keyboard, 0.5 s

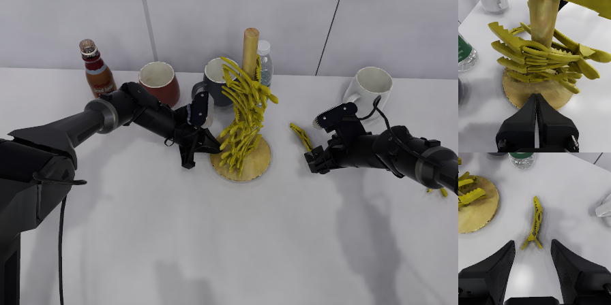R 207 653 412, -30 81 50, 87 1 50, 55. L -16 675 430, 72 70 1, -1 2 -100, 0. Camera 695, 2 85 53, 100 -2 0

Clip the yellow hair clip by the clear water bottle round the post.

R> d3 r1 s2 i1 q1 j1 L> d1
